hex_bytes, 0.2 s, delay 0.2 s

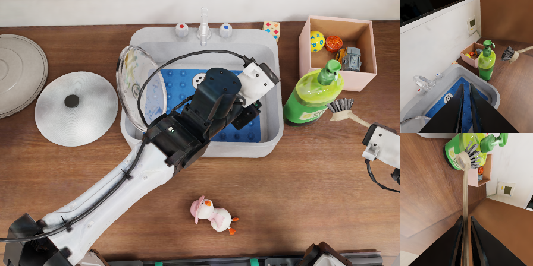R 400 601 216, 19 74 65, 23 -68 70, 14. L 112 589 333, 60 42 68, 66 23 -72, 11. Camera 894, 1 93 36, 100 -1 0

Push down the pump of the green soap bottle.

800800800800800800FFF9C991D99F76D92B70DFF6
